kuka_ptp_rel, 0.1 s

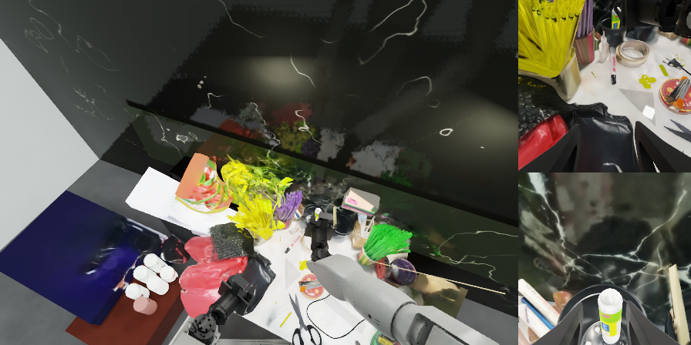R joints -17 -18 59 47 -51 33 -31, 597 -173 122, 95 -14 -29, -17 -98 -6, 35. L joints -28 18 -18 -91 -1 -6 16, 342 90 183, 70 -56 -44, -63 -78 -1, 43. Torso joints -380. Base. Camera 160 60 1056, 57 0 -82, 1 -100 0

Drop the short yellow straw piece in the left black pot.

R: PTP_REL {A1 1.64, A2 -1.47, A3 0.00, A4 4.31, A5 -0.90, A6 -2.64, A7 -1.60}
R: GRIP(34.8)
L: GRIP(44.5)
